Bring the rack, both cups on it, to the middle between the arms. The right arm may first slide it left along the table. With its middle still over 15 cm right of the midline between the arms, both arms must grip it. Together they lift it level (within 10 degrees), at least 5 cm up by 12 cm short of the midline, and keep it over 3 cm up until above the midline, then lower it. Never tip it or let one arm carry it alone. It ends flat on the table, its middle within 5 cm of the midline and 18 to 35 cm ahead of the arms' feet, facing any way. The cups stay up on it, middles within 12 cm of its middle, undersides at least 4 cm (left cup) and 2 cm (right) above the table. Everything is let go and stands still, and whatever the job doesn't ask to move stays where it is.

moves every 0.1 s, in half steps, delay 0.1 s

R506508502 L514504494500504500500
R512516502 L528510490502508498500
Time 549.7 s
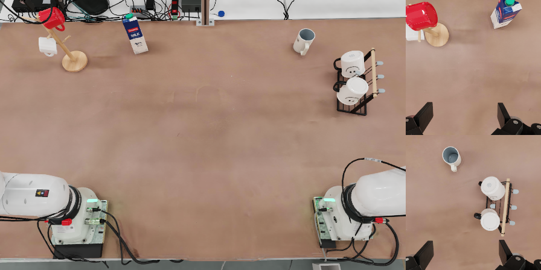C569 R645635411498600499599502487089e637589296 L379640408502600504600497504088e373587287

R524530504500502500489 L554518478504514498494
R536540508502502500489 L576522470506520496494
R540542510502502500490 L580520462506522496494
R544548510502500500490 L584518452508524494494
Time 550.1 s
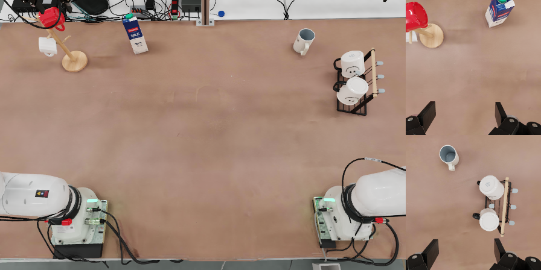C569 R648639411498600498599501486078e638589296 L386644408502600504600498499083e374586286

R546552510502500500490 L584516448508524492494
R548556510504500498489 L586518444508526492494
R538542508 L564512452506520492500
R538544508502498498488 L566514454508520494494
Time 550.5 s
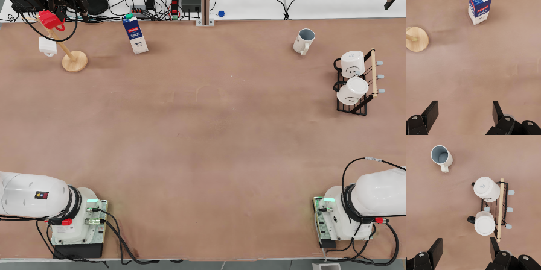C569 R654647412498600498599501484068e639589297 L399647404505600506599496489077e375586281

R540546506502498498489 L570516454508522492495
R548552510504498498490 L582520452508526492495
R542542508 L566514456506520492500
R542546508502500498489 L568514454506520494494
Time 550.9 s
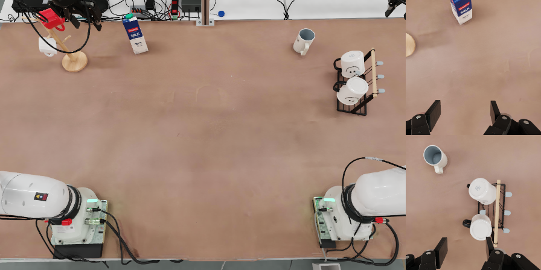C569 R659654413498600498599501484056e639589297 L409651399507599508598495479071e375585277

R542548508502500498489 L570514454508522492494
R546554510502500498489 L582516452508526492494
R540544510 L564512458508520492500
R540548508502498498492 L566512456506520494495
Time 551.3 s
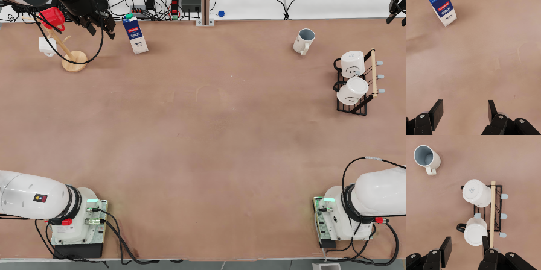C569 R664661414499600498598501482045e640590298 L420654395510599509595494470065e376585275

R540550510504498498492 L568512456508522492495
R544556510504498498493 L580514452508524492495
R536544508 L562510458506520492500
R538546508 L564512456506520494494
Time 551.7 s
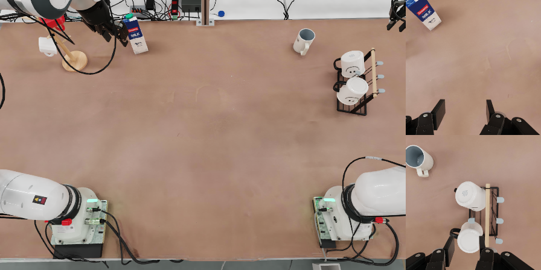C569 R669669414499600498598500481037e641590300 L431658391512599511592493461060e376585273

R538550510502500500500 L568512456506522492494
R540556510 L578516454508526492495
R532546510 L562510458506520492500
R530550510 L564512458506520492494
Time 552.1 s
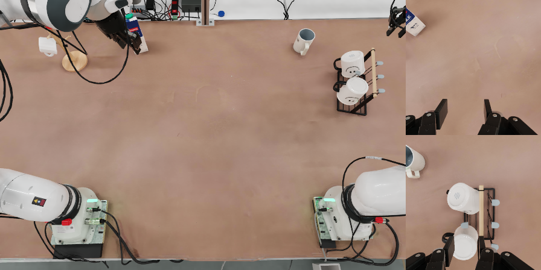C569 R674676415500600498598500481037e642591302 L441661387515598512588492453054e377585272

R528552510504500500500 L566512458506522492494
R530558510 L576514456508524492494
R524546508 L562510462506520494500
R520542508 L566512460506520494495
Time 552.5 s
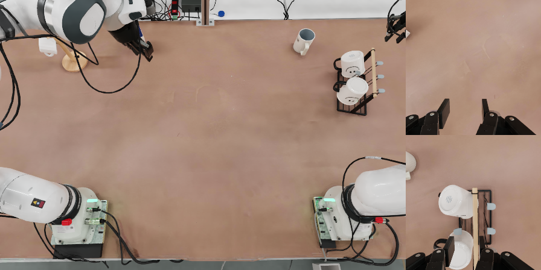C569 R678684416501600498598499480037e643593304 L451664382518598513583492445048e378585271

R514538508 L570514462506522492495
R512540508 L580518460506526492495
R510532508 L564516468504520492500
R508526508504500504500 L570520470504520494494
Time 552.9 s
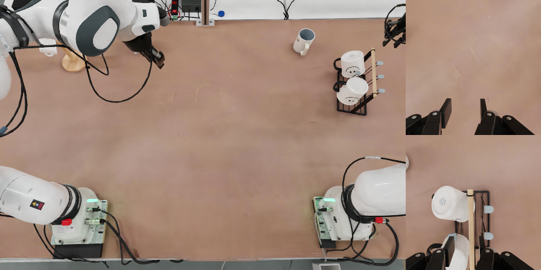C569 R680691416501600498598498480037e644594306 L461667377521597514577493437043e379585271

R504520508504500504500 L576522472504522492494
R504516508506500504500 L588526468504526492494
R502512508506500504500 L572522474502522494500
R502506506 L574524472502522494500
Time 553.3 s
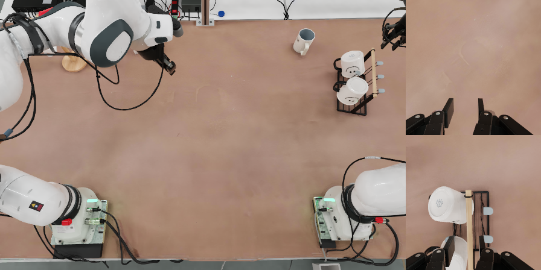C569 R681694416501600498598498479037e644594308 L471670373524596514571493430037e380585272

R500502506 L578524472502522494500
R500500506 L588524470504524492500
R500500506 L574518476502520494500
R500500506 L576520476502522494500
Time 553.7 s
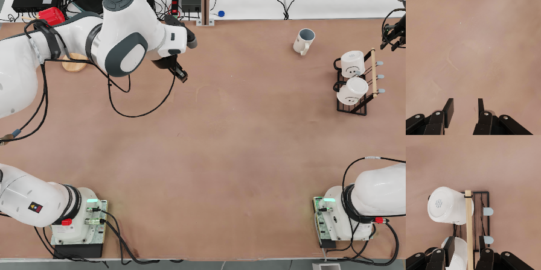C569 R681695416501600498598499479037e644594308 L482674368526595514564493423037e382586275

R502500504 L580520476504522494500
L592522476504526492500
L576516480504520494500
L578520482504522496500
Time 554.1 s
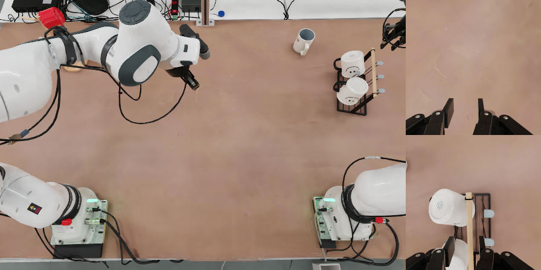C569 R682695417500600500598500479037e644594307 L492678364530595513557493418037e385586278

L582522482506524496500
L590526480506526496500
L574520486506522496500
L578524488506522498500
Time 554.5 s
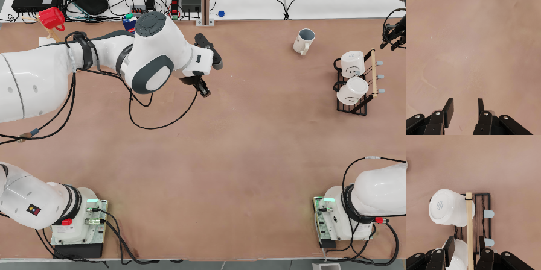C569 R682695417500600500598500479037e644594307 L502682360533594511549493413037e389587283

L580526488508524498500
L590530484508526496500
L576522488506522496500
L578528488506522496500
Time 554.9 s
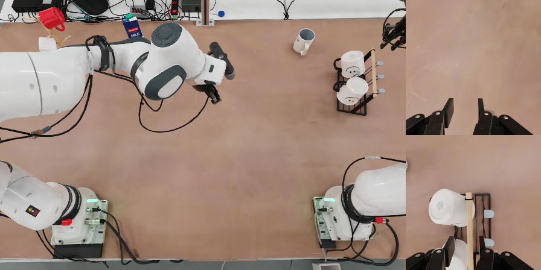C569 R682695417500600500598500479037e644594307 L512686356536593510540495409037e393589288

L582532490508522496500
L588536486508524496500
L576530488506522496500
L570530492506520498500
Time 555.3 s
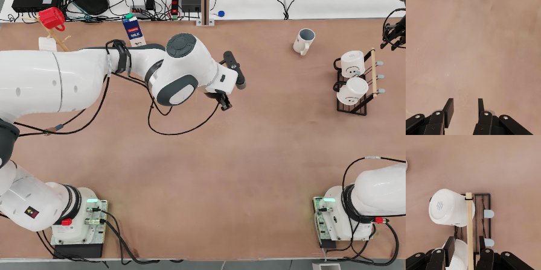C569 R682695417500600500598500479037e644594307 L522692353538592509532496405037e398592294

L562528498506518498500
L556524500506518498500
L550522500506516496500
L544518502506514496500
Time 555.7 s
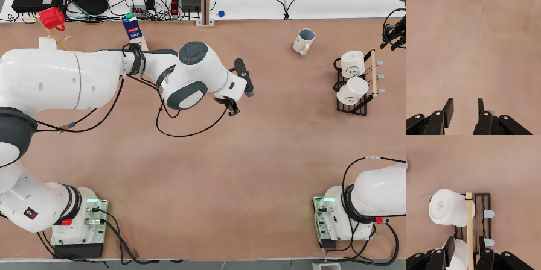C569 R682695417500600500598500479037e644594307 L529697351539592507525497403037e403596298

L538514502506512498500
L532510504506510498500
L530508504506510498500
L528508506506510498500
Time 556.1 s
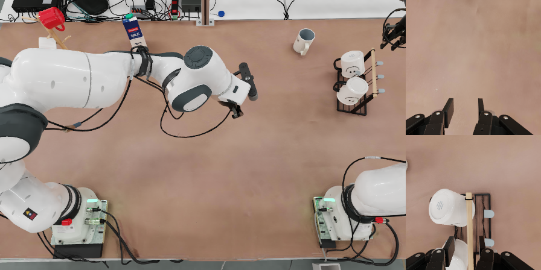C569 R682695417500600500598500479037e644594307 L532700351541591507521498402037e405598301

L526510506506510498500
L524510508504510498500
L520506508504508500500
L518502508504506500500
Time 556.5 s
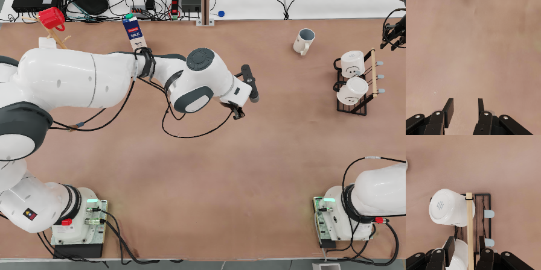C569 R681695417500600500598500479037e644594307 L534702350541591506519498402037e407599302

L516498506504506500500
L514496506504506500500
L512496506506506500500
L512496506504506500500
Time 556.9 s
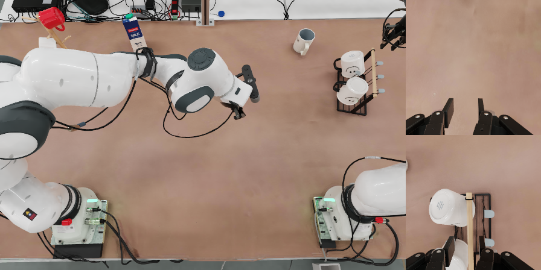C569 R681695417500600500598500479037e644594307 L535702351541591506518498402037e407600303

L510498504
L508500504
L502502504
hold
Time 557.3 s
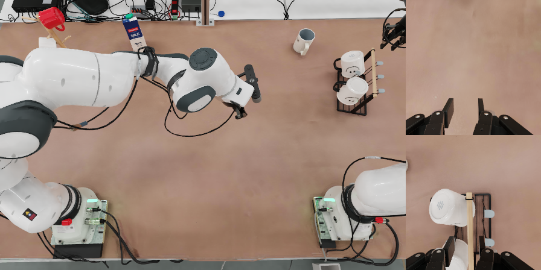C569 R681695417500600500598500479037e644594307 L536702351542591506516499401037e408600303

hold
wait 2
L498498498
L498498498
hold
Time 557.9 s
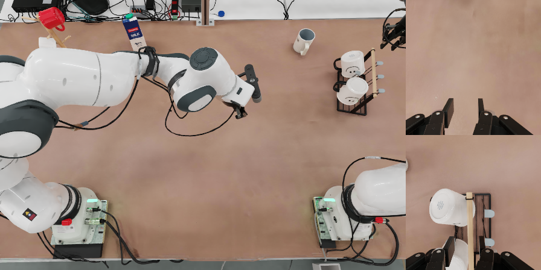C569 R681695417500600500598500479037e644594307 L536702351542591506516499401037e408601304

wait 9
R502506510494500500500
R504512520490500500500
R508522538484500502500
R516530560478500504500
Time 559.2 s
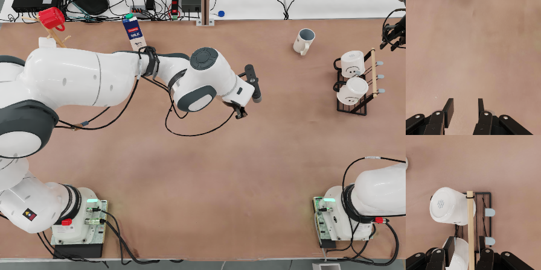C569 R681695416499600499598501480037e644595309 L536702351541591506516499401037e408601304

R522540578474500504500
R526548590472502504500
R528556592472502506500
R530560590472504506500
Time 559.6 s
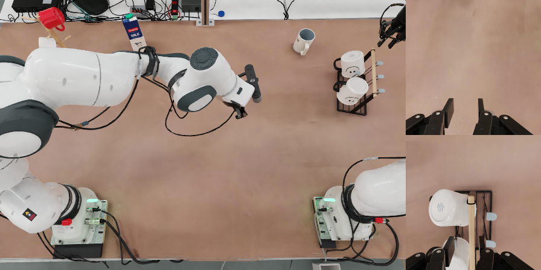C569 R681697422498599488598500481037e646602320 L536702351541591506516499401037e408601304

R526568576476504506500
R522574564482504506500
R516578542488504504500
R510576522494504504500
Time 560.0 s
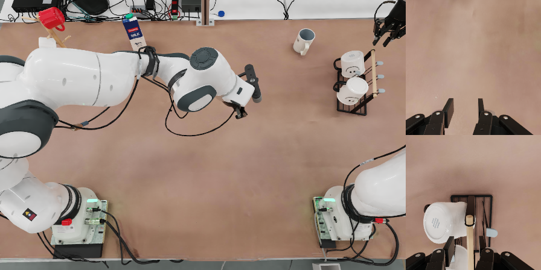C569 R684706430496597477598499481037e649616334 L536702351541591506516499401037e408600304

R506554512
R504546506
R504542506
R504540504
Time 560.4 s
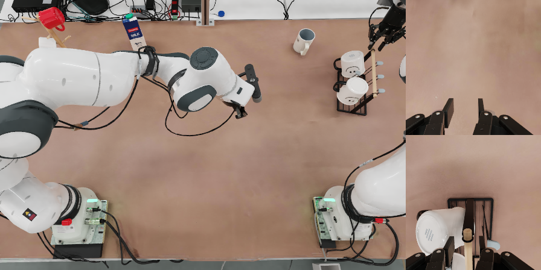C569 R684713430496597474598499481037e650621338 L536702351541591506516500401037e408600304

R502542502
R502540500
R502534502
R502530502
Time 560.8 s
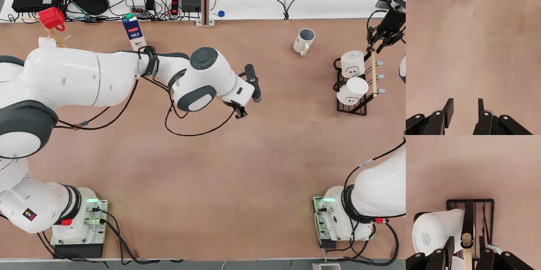C569 R684716430496597474598499480037e650621338 L536702351541591506516499401037e408600304

R502524504500504502491
R502520506500504502491
R502518506500504502491
R502518506
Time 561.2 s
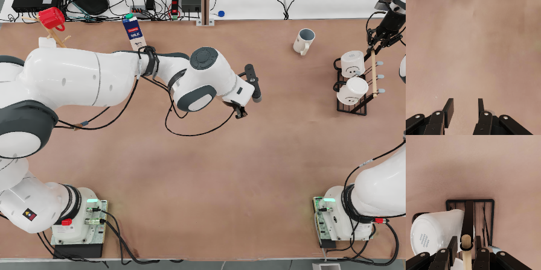C569 R684717430496597474598499480029e650621338 L536702351541591506516499401037e408600304

R502518506
R502518506
R502514506
R502508506
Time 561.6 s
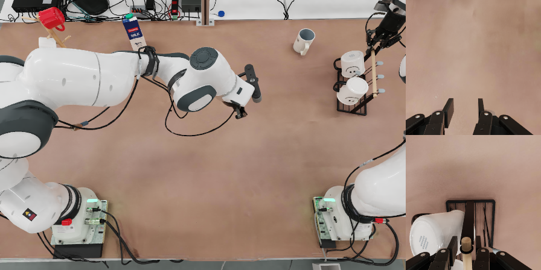C569 R684719430495596474598500480029e650622338 L536702351541591506516499401037e408600304

R502502506
R500496506
R500494506502498500472
R500496506500498500472
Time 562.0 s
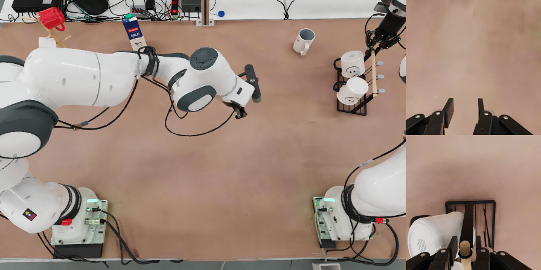C569 R684720430494597474598500479028e651622338 L536702351541591506516499401037e408600304

R502498502500498500473
R502498502500500500481
R502498500500500500481
R502498500500500500481
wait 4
R500496498
R500492496502498500490
R500488492504498498490
R498484490508498498490
R498480486510498498490
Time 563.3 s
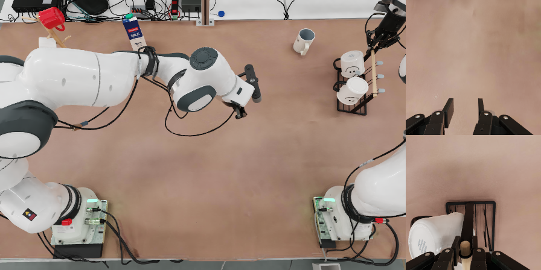C569 R684720430494597475598500479020e651622338 L536702351541591506516499401037e408600303

R496476480510498498490
R494476476508498498490
R492478474
R492482476
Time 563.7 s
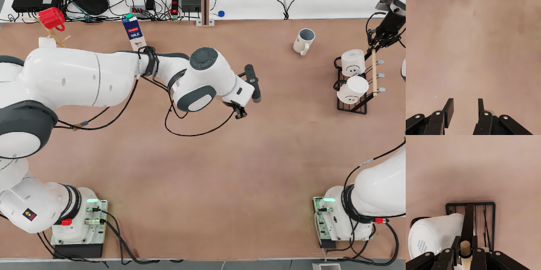C569 R685719431495597478598500478020e651621337 L536702351541591506516499401037e408600303

R490484476
R490484476
R490486476
R490486476
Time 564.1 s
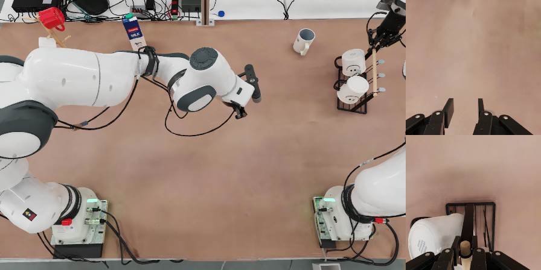C569 R685718431496598480598500478020e650619336 L536702351541591506516499401037e408600303

R490492472
R492500470
R498510472494500500490
R502516480494500500490
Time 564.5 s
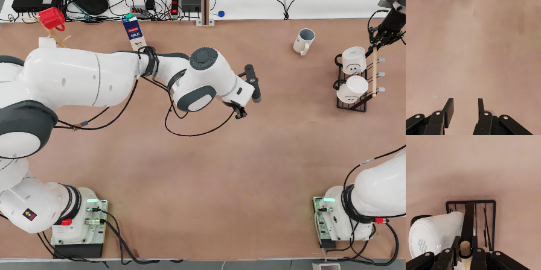C569 R684715430496598482598501479020e649616334 L536702351541591506516499401037e408600303

R504516488
R504514494
R504510500
R504506502
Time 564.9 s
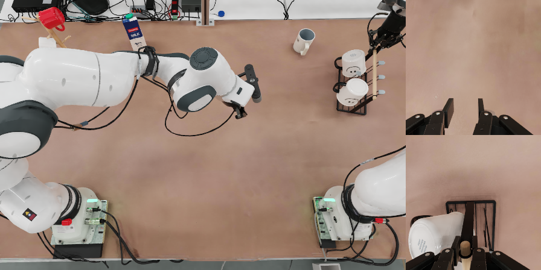C569 R683716428495598480598501479020e649615333 L536702351541591506516499401037e408600303

R504504504
R504504506
R504504506
R504504506
R504504506
R504504506
R504502506
R504500506
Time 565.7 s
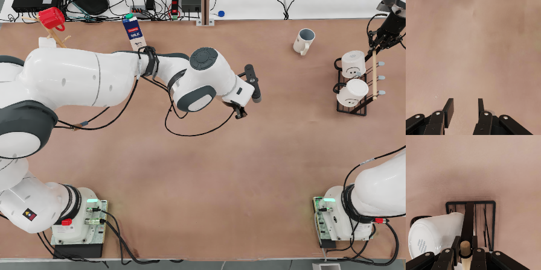C569 R684717427496598480598500479020e649615333 L536702351541591506516499401037e408600303

R504498506
R504496504
R502496504
R502496504
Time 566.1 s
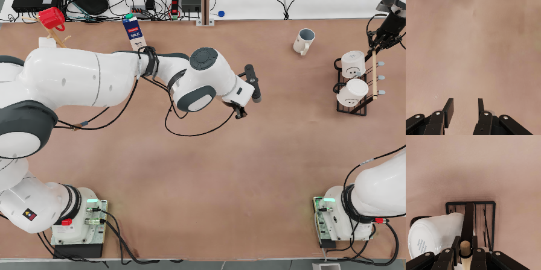C569 R684718428496598479598500479020e649616334 L536702351541591506516499401037e408600303

R502494504
R502496502
R500496502
hold
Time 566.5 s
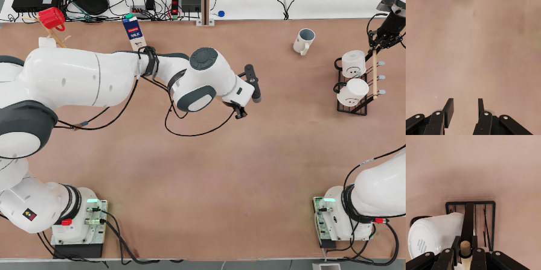C569 R684717428496598479598500479020e649616334 L536702351541591506516499401037e408600303

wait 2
R500498494500502502490
R502498488500506502490
R506498476500512502490
R510498466500516502490
R510500448500524502490
R508500432500530502490
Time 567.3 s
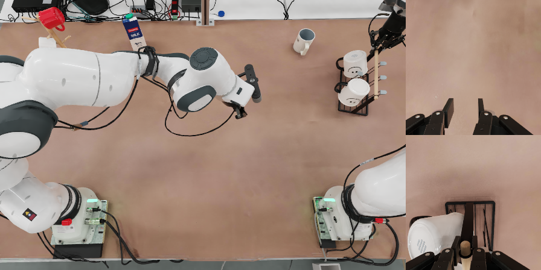C569 R686717427497598479597498477020e649615333 L536702351541591506516499401037e408600303

R502498414502538504490
R494498398504544506490
R483498384504548508490
R471498374504550508490
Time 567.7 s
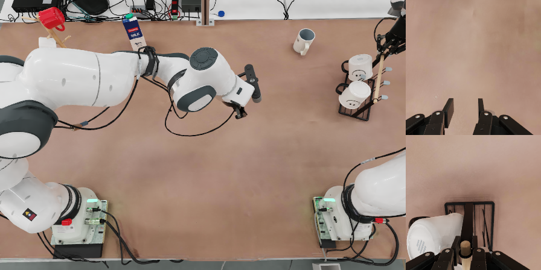C569 R692717420496598479593496463020e650611330 L536702351541591506516499401037e408600303

R463498390504542508490
R453498390504542508490
R445498390506544508490
R446498402506540508490
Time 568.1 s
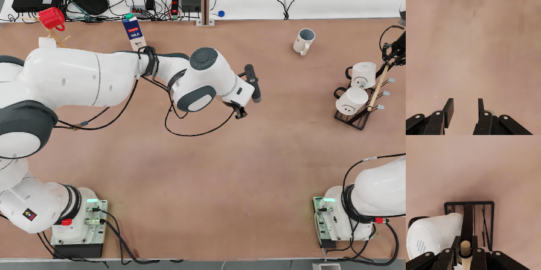C569 R692717407492598480585496447020e649603321 L536702351541591506516499401037e408600303

R438498398506540508490
R430498394506542506490
R430498406506538506490
R420498402506538506490
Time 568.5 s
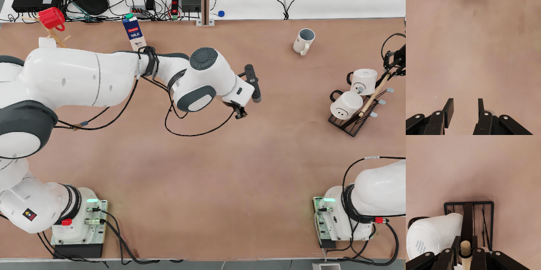C569 R690717396489598482575496434020e648597312 L536702351541591506516499401037e408600303

R414498400506540506490
R420498412506536506490
R412498410506536506490
R406498410506536506490
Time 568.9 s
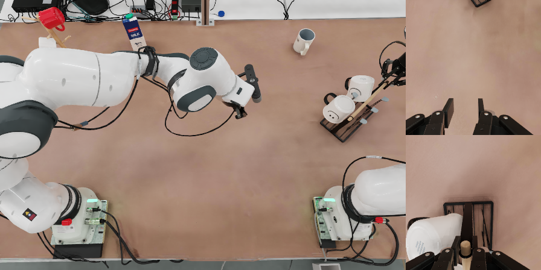C569 R684717385487598484565497424020e646592302 L536702351541591506516499401037e408600303

R412498420506532506490
R404498420506532506490
R398496420506534504490
R406496430506530504490
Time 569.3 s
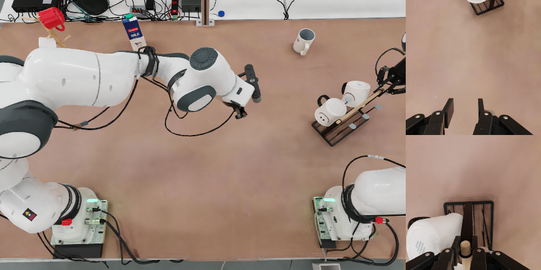C569 R676717377484598486554497416020e644589292 L536702351541591506516499401037e408600303

R396496430506530504490
R390496429506530504490
R402498440506526502490
R394498440506526502490
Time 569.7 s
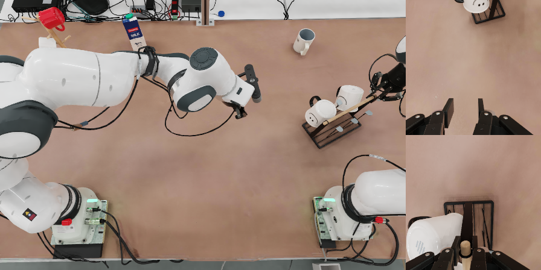C569 R666717370483598488544497410020e642586283 L536702351541591506516499401037e408600303

R388498441506526502490
R400500448506524504490
R392500450506524504490
R388500451506526504490
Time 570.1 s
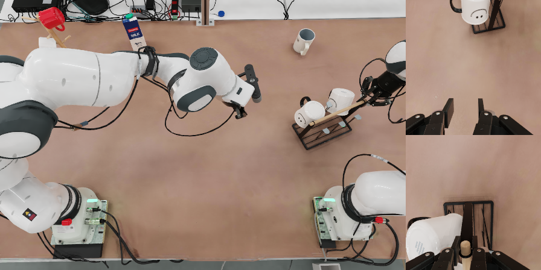C569 R655717365483598490537497407020e640585275 L536702351541591506516499401037e408600303

R400500458506522504490
R392500462506522504490
R388500461506522504490
R402500466506520504490
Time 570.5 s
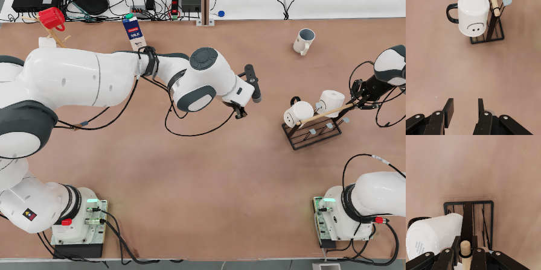C569 R643717362482598491530497405020e638585269 L536702351541591506516499401037e408600303

R398500468506520504490
R396500470506520504490
R408500472506518504490
R404502476506516502490
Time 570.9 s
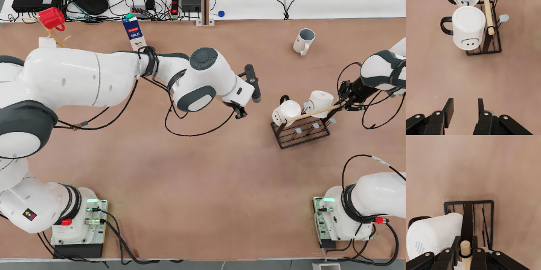C569 R631716361481598492525497403020e637586266 L536702351541591506516499401037e408600303

R400502478506516502490
R414502478504516502490
R408502480504516502490
R412504482504514504490
